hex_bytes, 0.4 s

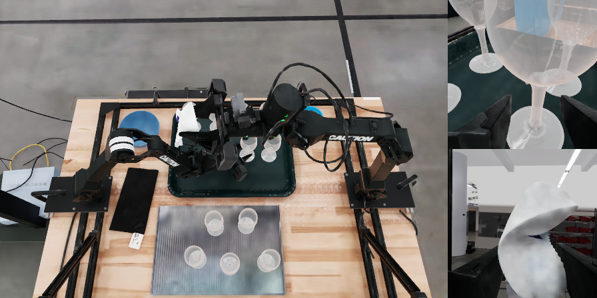R -84 510 289, -95 -26 -14, -14 -3 99, 40. L 65 999 455, 82 34 45, 48 0 -88, 39. Camera 1047, -1 91 42, 100 1 0

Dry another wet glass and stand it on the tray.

8008008008008008008F687C81D5987E57FC808806
